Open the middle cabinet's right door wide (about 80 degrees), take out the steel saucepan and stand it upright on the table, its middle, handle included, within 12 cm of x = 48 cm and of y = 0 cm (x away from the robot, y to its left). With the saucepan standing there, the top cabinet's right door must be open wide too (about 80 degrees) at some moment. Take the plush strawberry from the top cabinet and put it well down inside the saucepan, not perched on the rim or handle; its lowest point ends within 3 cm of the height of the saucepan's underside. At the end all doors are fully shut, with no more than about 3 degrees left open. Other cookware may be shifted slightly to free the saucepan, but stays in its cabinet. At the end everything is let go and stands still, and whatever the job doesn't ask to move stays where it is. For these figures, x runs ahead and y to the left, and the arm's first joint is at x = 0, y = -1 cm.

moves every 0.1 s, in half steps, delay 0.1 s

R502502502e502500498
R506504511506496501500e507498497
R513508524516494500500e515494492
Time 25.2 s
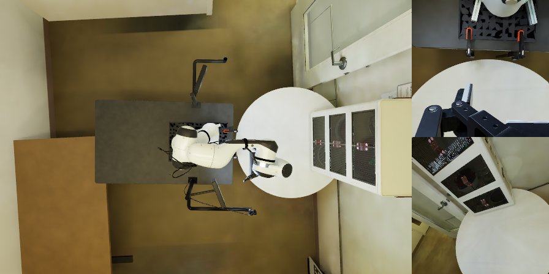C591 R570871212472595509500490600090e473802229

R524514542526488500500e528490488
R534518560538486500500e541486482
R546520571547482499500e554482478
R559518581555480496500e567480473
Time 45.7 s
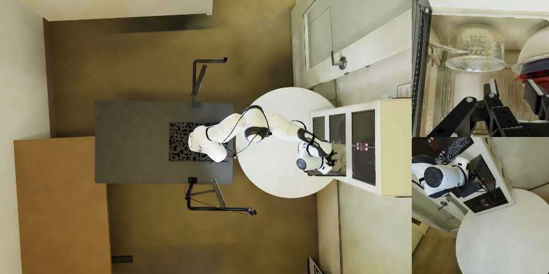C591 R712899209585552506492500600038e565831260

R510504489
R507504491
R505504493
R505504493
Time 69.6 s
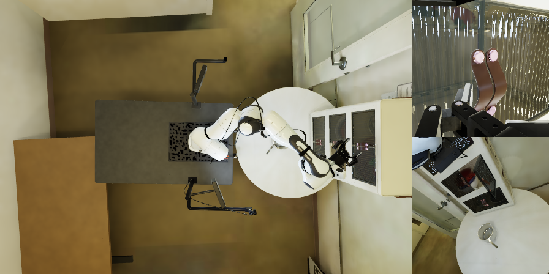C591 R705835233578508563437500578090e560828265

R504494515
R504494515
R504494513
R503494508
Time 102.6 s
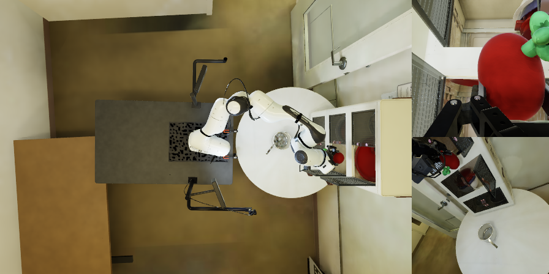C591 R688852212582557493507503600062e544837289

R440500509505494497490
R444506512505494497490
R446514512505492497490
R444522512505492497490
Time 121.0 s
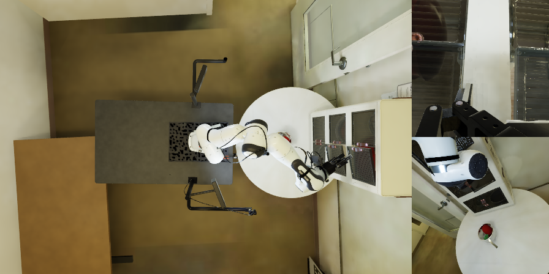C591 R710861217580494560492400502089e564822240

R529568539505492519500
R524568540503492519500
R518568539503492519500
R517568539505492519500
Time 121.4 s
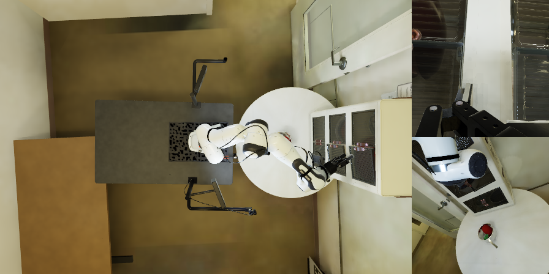C591 R712860217580494559492400502089e565823240

R517568539505492519500
R516568541505492519500
R516568541505492519500
R514568541505492519500
R514568541505490519500
R514568541505490519500
R514568541505490519500
R514568541505490519500
R514568541505490519500
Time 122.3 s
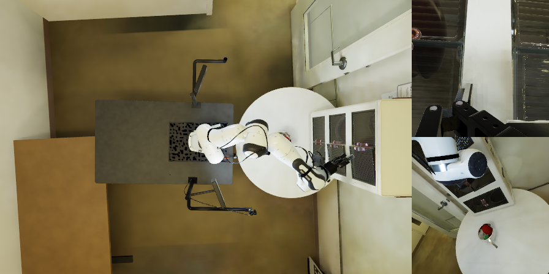C591 R713860217580495559492400502089e565824240

R513566538504492517500
R509564534504492517500
R507558531504492515500
R508554529504494515500
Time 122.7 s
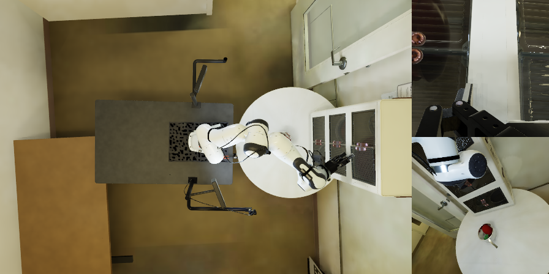C591 R713862219580496560494400501089e566825241

R508552529504494515500
R508550529504494513500
R508550529504494513500
R508550529504494513500
R508550529504494513500
R506548529504494513500
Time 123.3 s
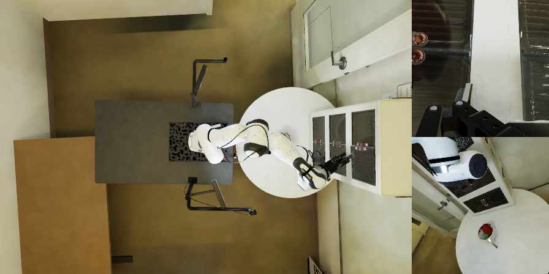C591 R714863219580496560494400501089e566825241

R506544525502494512500
R503530519503494508500
R502518514501496506500
R502512512501496504500
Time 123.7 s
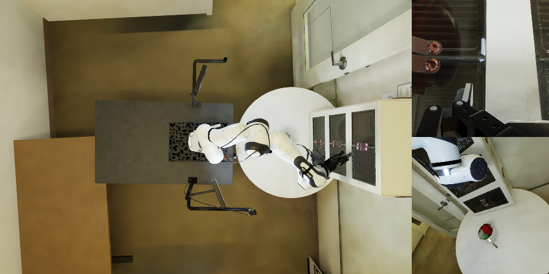C591 R714868221579498561498400500089e567826242

R502510512
R502510512
R473512508
R448512507
R429510504
R431508502
R427502503
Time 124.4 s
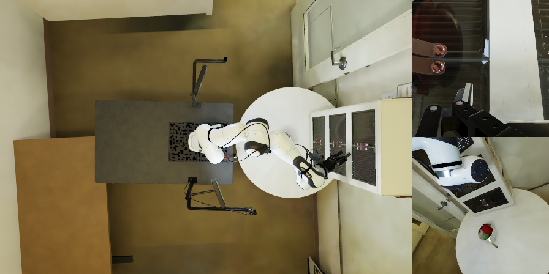C591 R712869220579499561499400499089e567826242

R426500505
R426500507
R430502510
R434502510
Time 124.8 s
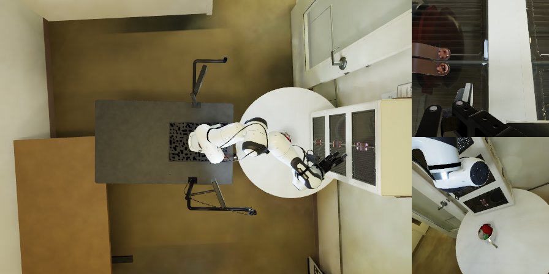C591 R706869219580499561500400499089e564822243

R440502511
R442502512
R444502512
R444502510
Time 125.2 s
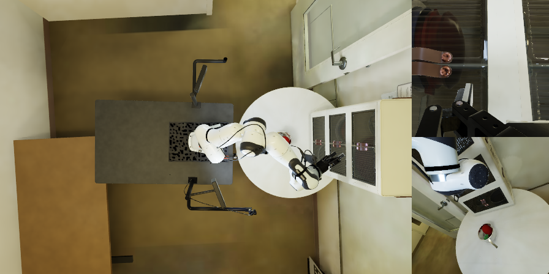C591 R702869219580499560500400499089e561820243

R450502511
R456502512
R462502513
R464502513
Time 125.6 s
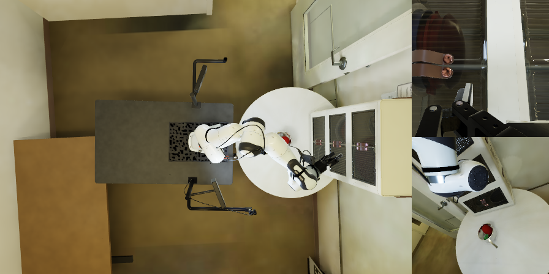C591 R700869219580499561500400499089e559818242

R470500510
R479500505
R485500504
R490502502
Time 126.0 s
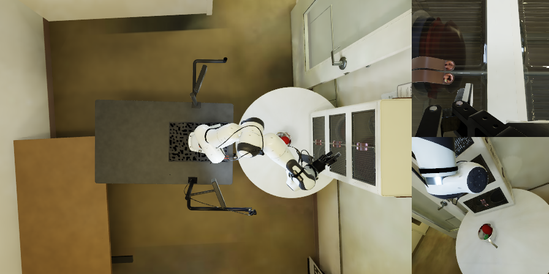C591 R697869220579499562500400499089e557816242

R492502503
R492502501
R494502501
R492502501
R492502501
R494502501
R494502501
R494500501
R494500501
R494500501
R494500501
R494502501
R494502501
R494502501
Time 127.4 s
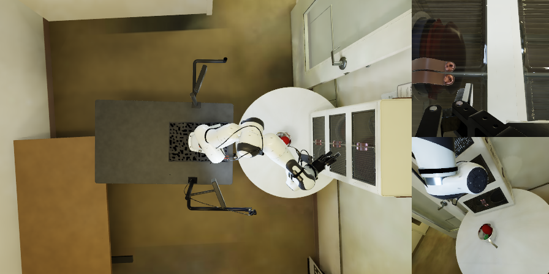C591 R696869220578499562500400499089e557816242

R496500499
hold
hold
hold
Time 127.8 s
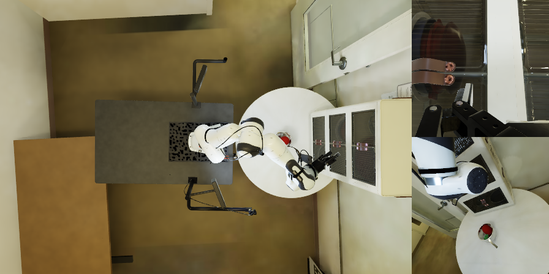C591 R696869220578499562500400499089e557816242

hold
hold
hold
hold
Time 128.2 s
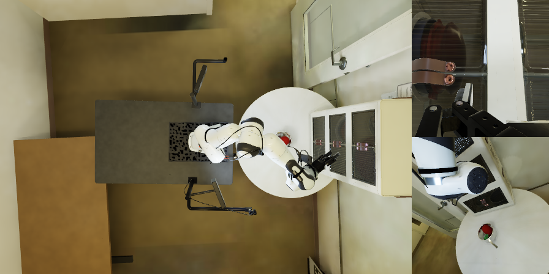C591 R696869220578499562500400499089e557816242

hold
hold
hold
hold
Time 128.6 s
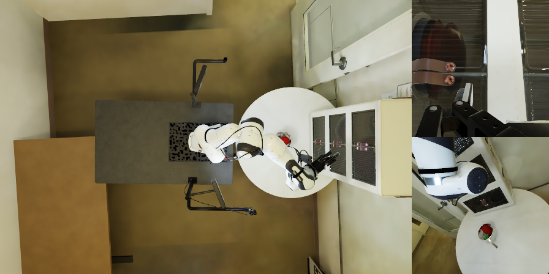C591 R696869220578499562500400499089e557816242

done
